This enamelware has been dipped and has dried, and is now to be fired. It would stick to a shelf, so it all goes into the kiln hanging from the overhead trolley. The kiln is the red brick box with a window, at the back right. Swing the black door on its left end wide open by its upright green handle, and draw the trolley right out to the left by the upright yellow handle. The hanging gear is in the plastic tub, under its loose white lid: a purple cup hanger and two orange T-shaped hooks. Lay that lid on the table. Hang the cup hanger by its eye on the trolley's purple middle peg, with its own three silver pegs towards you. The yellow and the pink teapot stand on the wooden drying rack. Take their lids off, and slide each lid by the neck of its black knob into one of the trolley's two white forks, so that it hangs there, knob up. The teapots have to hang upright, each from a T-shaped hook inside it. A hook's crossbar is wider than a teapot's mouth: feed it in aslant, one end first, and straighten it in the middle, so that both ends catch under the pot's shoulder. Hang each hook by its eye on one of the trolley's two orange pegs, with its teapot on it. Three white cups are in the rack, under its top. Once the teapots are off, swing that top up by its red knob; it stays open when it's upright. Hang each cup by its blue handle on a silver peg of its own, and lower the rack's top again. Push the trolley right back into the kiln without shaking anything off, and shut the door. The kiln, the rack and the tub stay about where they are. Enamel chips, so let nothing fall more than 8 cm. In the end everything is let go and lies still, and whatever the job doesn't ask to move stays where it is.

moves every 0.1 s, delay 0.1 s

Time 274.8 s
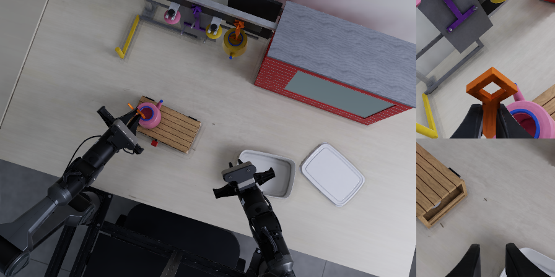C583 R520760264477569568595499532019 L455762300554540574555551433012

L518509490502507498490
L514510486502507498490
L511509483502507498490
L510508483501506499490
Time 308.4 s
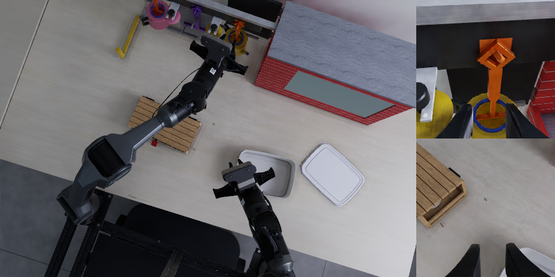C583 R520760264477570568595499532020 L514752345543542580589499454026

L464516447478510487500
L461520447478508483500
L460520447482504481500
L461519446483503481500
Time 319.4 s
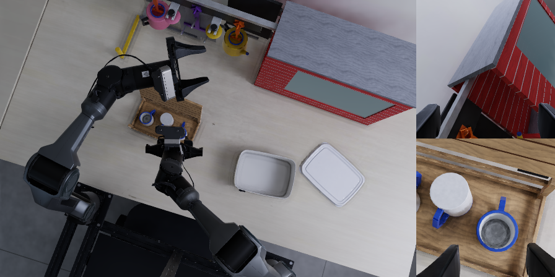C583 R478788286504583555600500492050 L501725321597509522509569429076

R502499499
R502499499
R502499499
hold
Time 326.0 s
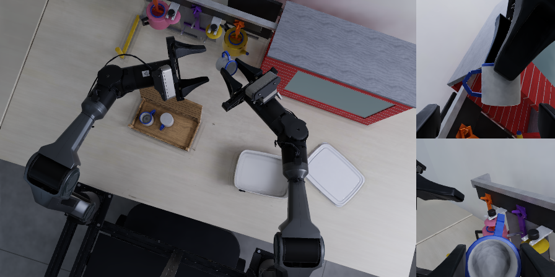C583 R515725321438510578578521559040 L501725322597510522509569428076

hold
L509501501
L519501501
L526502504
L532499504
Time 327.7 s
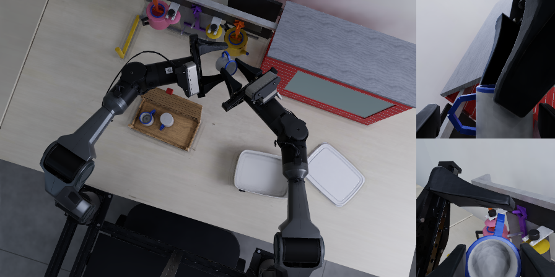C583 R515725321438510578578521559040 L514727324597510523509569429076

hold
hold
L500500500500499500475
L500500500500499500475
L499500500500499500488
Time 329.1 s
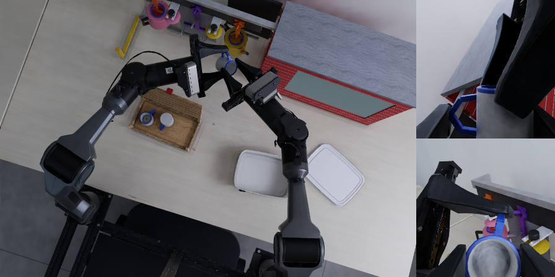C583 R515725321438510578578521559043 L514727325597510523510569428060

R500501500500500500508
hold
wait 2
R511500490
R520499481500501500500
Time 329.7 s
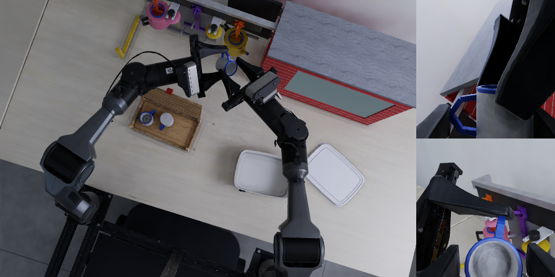C583 R515725321438510577577522560051 L514727325597510523510569428060

R517508467495506499500
R512516459491511499500
R498534455484517497500 L488500500501499501490
R485548455480521495500 L475501500502497502490
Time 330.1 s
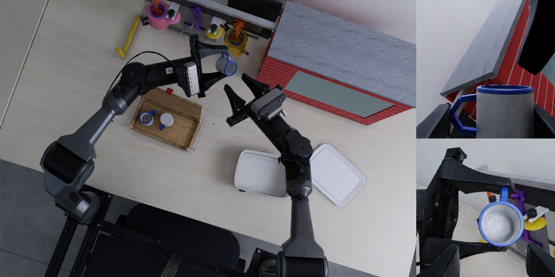C583 R518729308444517581582527551051 L513727324597510523510569428060

R479558454478522492500 L472514510510492512490
R480561454477522490500 L475528521518488521490
R482561453477520486500 L478539530523485528490
R482560453478519484500 L477546537525483532490
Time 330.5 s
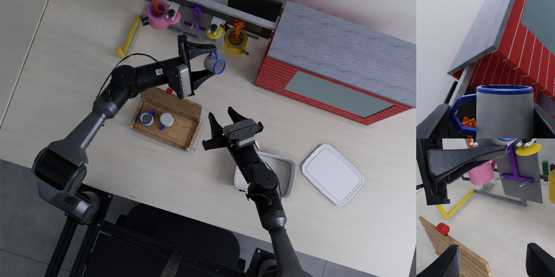C583 R508745294463540584592527528051 L506731328592519533506578437060

R484558453479517480500 L478550537524485534490
R486556454479515477500 L479552535523487535490
R491547463483512478500 L482559532519491534490
R496537473487509481500 L483565530516493533490
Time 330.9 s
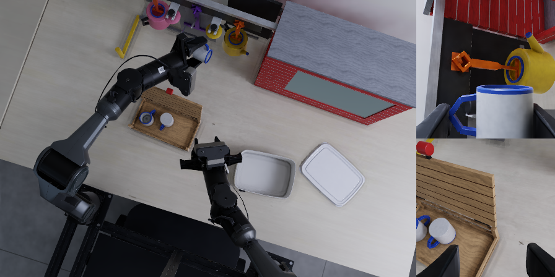C583 R499766277489567574599510506051 L498748340572540557480590462060

R501519486494505488500 L489557522510495524490
R504508495498503493500 L494547515506498516490
R505502500500502496500 L499537510503499507490
R505501501500502497500 L501532509502499503490
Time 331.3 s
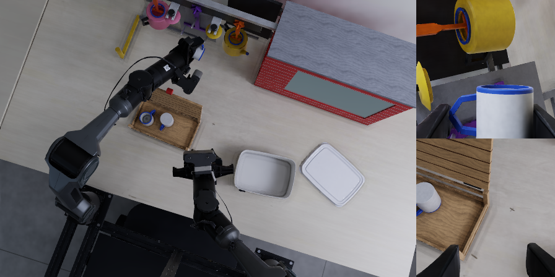C583 R497770273497571570600502503051 L495764347560548564463587469060

R505501501500501497500 L502529509
R505501501 L504525509
R504501501 L506520509
R503500501 L508516510
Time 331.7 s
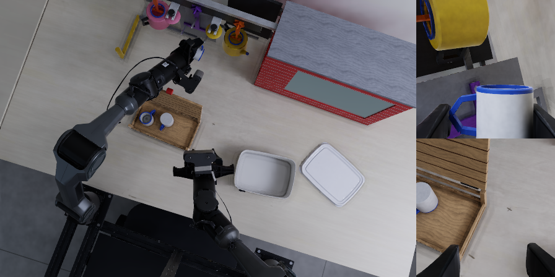C583 R498770273498571570600501502051 L494772349558550565461586468060

R502500501 L507508507
L506502504501502498490
L505499501
L504498501
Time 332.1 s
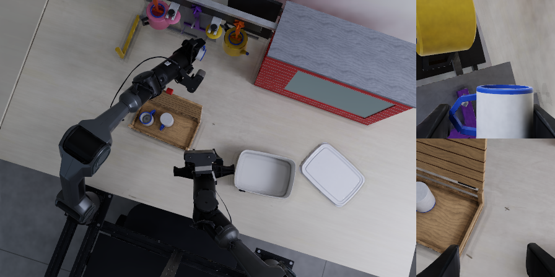C583 R498771273499571570600500501051 L496775351558550564461586468060

L504499501
L503499501
L502499501
hold
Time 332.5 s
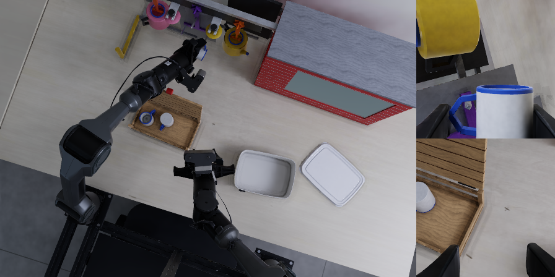C583 R498771273499571570600500501051 L496775351559549564462587469060

hold
hold
hold
L501503503
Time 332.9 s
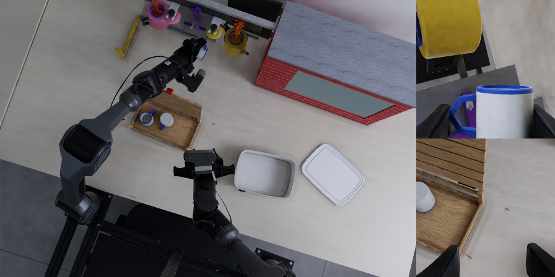C583 R498770273499571570600499502051 L496775351560549564462587469060

L502505506
L503505509
L503505510
L504504510501499500490
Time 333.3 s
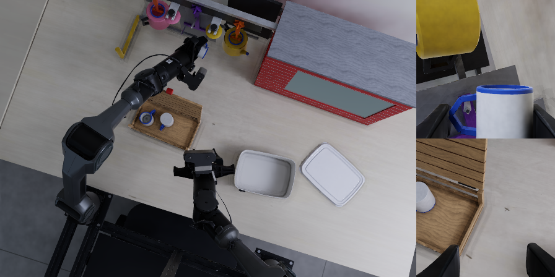C583 R498770273499571570600499502051 L497776353560549564462587469060

L504504510
L503505508
L502506505
L500504503
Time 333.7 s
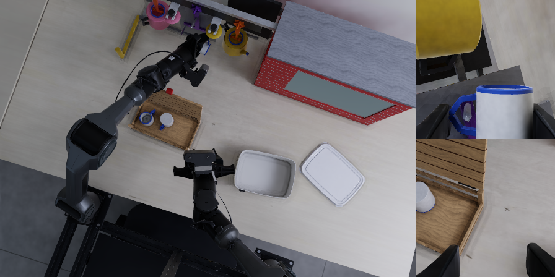C583 R498770273499571570600499502051 L499778356560548564462588470060

L499502501
hold
hold
hold
L499500501501499500516
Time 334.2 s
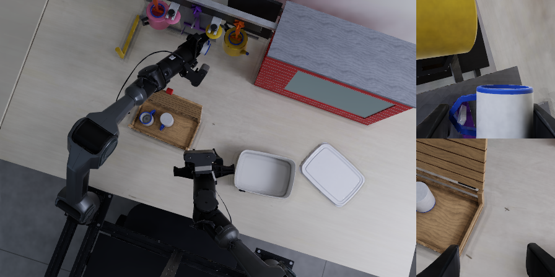C583 R498770273499571570600499502051 L499779356560548564462587470060

L499500501501500500516
L499500500500500500510
hold
hold
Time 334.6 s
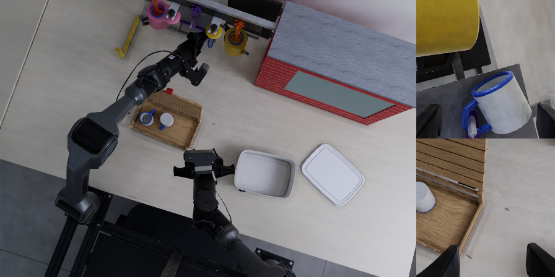C583 R498770273499571570600499502051 L498778357559547565462588470074

hold
hold
hold
L495496494
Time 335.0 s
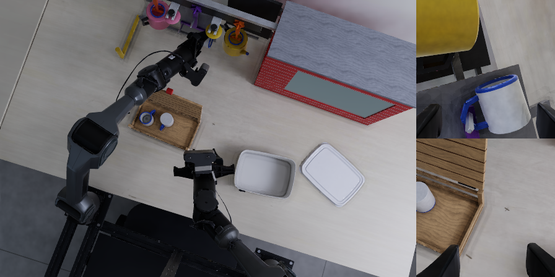C583 R498770273499571570600499502051 L499779357559548565462588470074

L489491488
L485483484
L485476483
R487507510498503499500 L489468487
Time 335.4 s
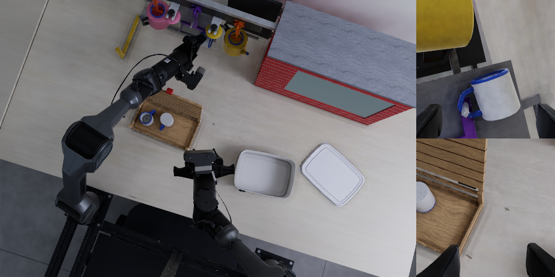C583 R498770273499571570600499502051 L495776353559549564462587469074

R473514519496505497500 L492464490
R457523530495508497500 L494464492
R446531535493511498500 L493466493
R443533537493512501500 L498456486503504498500
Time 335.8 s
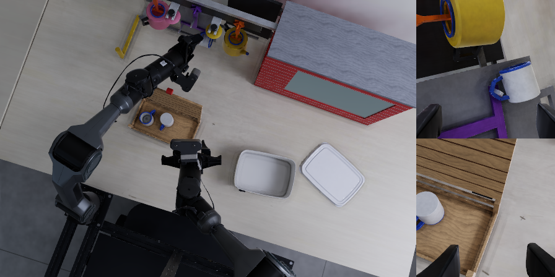C583 R486777284507573568600496495051 L493764348561548563463588470074

R445533535494513502500 L504443478506508495500
R457526527495510503500 L512435463510515491500
R467520519496508504500 L519436450510520489500
R483511509497505503500 L522442444512524488500
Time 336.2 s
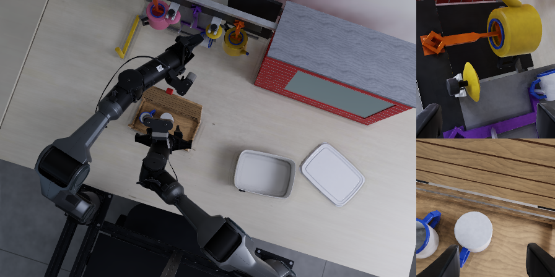C583 R471786295512576563599498484051 L495747340571539559466592481074

R493505502498503502500 L523447442512524487500
R498502498 L519458452511520488500
R500500497 L516467462509515490500
R500500497 L510481478506508494500
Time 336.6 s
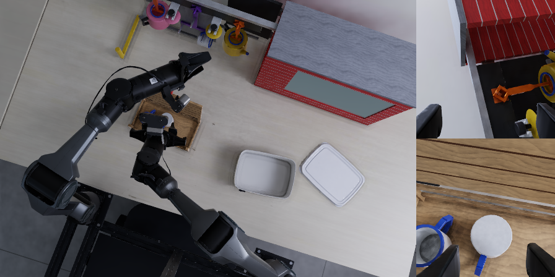C583 R468788297512577562598499481051 L501730323589520541477597501074

R500500497 L505491489503504497500
R500500498 L502496496
L501497498
L501497499
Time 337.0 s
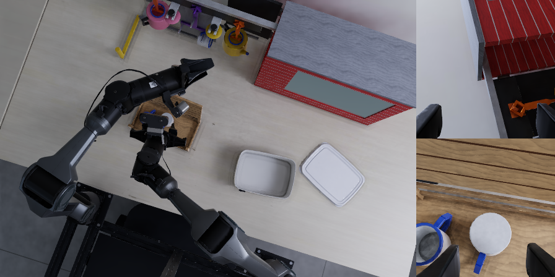C583 R468789296513578561598499481051 L502728320591517538479598504074

L501498499
L501498499
L501498499
hold
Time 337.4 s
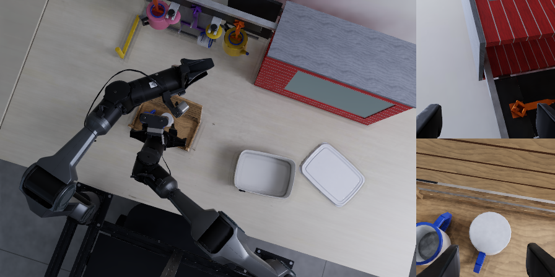C583 R468789296513578561598499480051 L502728320591517538480598505074

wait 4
R502505506
R504511511501501500500
R504517516
R505523520
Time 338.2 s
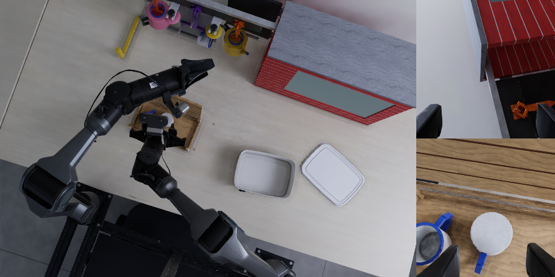C583 R468790297513578561598499480051 L503727320591517538480598505074

R505523522
R505520521
R504513515
R502507510
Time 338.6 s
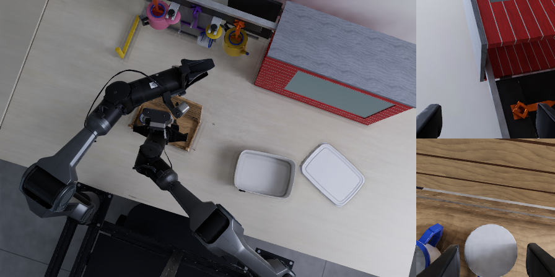C583 R469797301514579560598499479051 L503727320591517538480598505074

R501503507
R501502506
R501502506
R502502506
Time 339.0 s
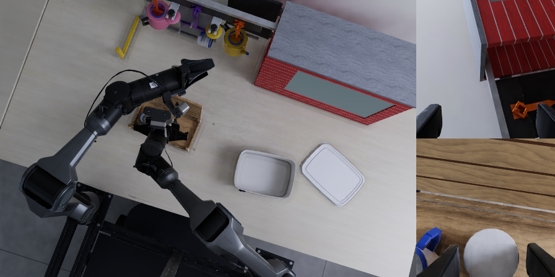C583 R469797302514578561598499479051 L503727320591517538480598505074

R502502505
R502502503
R501501502
hold
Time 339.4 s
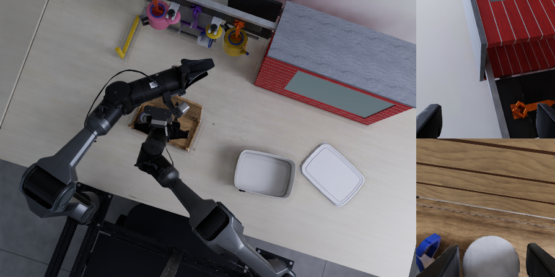C583 R469798303514578561598499479051 L503727320591517538480598505074

hold
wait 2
R500500500500501500480
R500500500500501500480
R500500499500501500490
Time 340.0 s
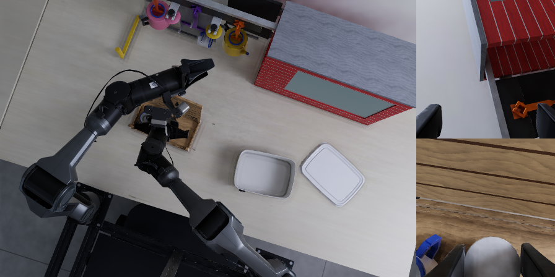C583 R469798304513578562598499480041 L503727320591517538480598505074

R501500499500501499492
R501500499500501499492
R500500499500501500492
hold
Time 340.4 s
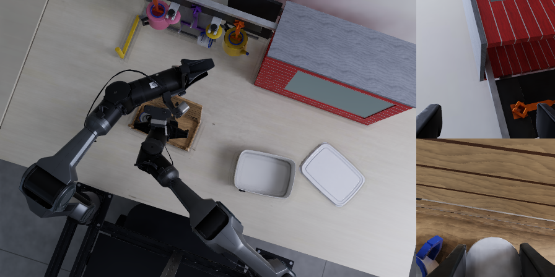C583 R469798304513578562598499480040 L503727320591517538480598505074

hold
R499486496
R498472494500499500490
R503458489497501502490
R507447484495503505490
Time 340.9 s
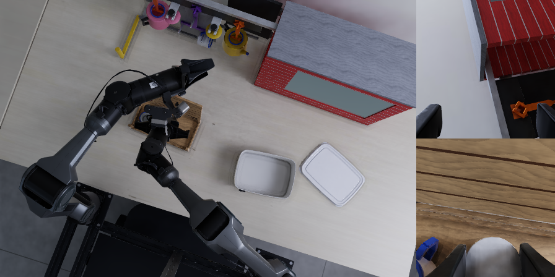C583 R470793303515578561598498478040 L503727320591517538480598505074

R521457468487509513490
R535472454480515519490
R544488449477520523490
R547496450477524525490
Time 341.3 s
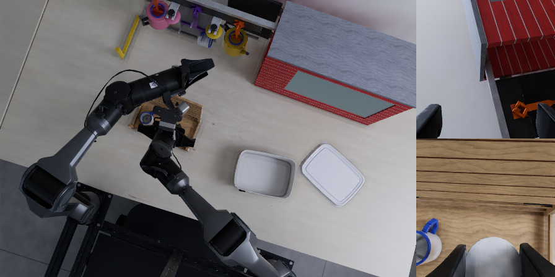C583 R477780293509587548594508467040 L503727320591517538480598505074

R542494460480527527490
R536489470483529529490
R530482485488530530490
R528477495491531531490
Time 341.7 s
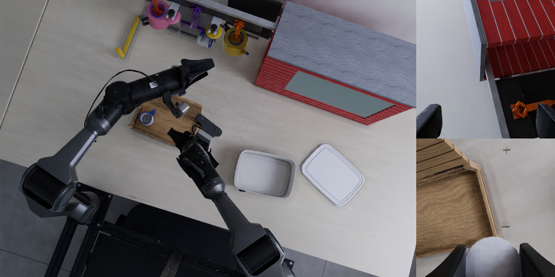C583 R495777279493597524571521433040 L503727320591517538480598505074

R525473507495531531490
R522469516497532531490
R520465527499532532490
R520461533501532532490
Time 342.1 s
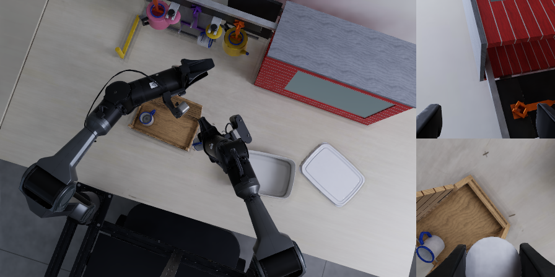C583 R504770282474594524539533414040 L503727320591517538480598505074

R521457539503531533490
R521452544505530534490
R522449548506529535490
R523447549506529535490
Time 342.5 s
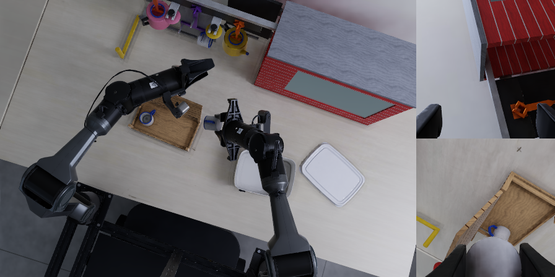C583 R512759293454581537495539408040 L503727320591517538480598505074

R525447551506528536490
R527448551505527537490
R519456550505522532490
R511463549505517527490
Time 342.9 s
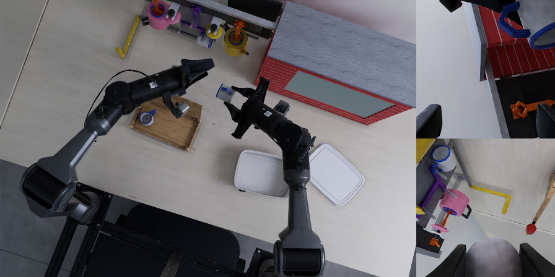C583 R520742311442556559450532420040 L503727320591517538480598505074

R496477541503510518490
R485487533502506510490
R487494519501503505490
R491496509501502503490
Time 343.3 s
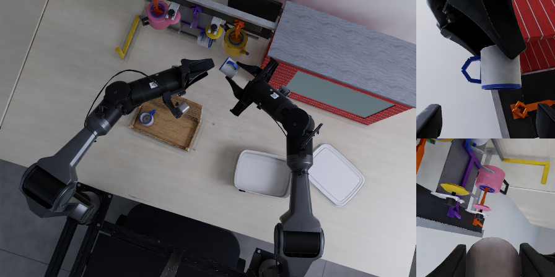C583 R518738322440546565439526425040 L503727320591517538480598505074

R497496504
R500496504
R500496504
R500496504
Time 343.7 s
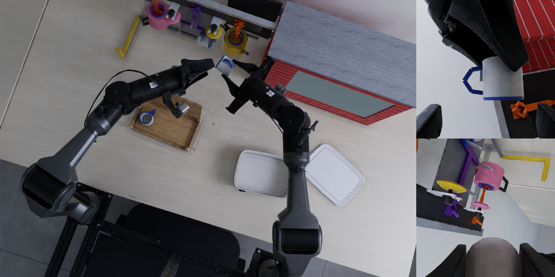C583 R517738322440546565439526425040 L503727320591517538480598505074

R500497503
R499498502
hold
hold
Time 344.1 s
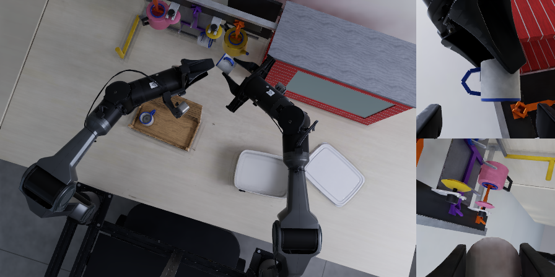C583 R517737323440546566439527426040 L503727320591517538480598505074

hold
hold
hold
hold
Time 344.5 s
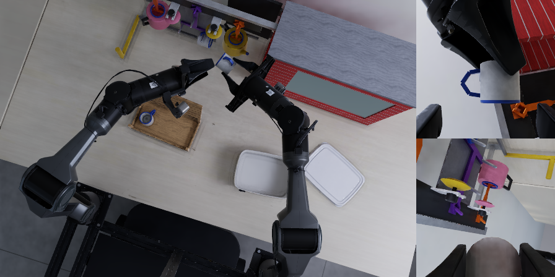C583 R517737323440545566438527426040 L503727320591517538480598505074

hold
L507501504
L515503507
L523504510500500499500
L528507512
L527508513
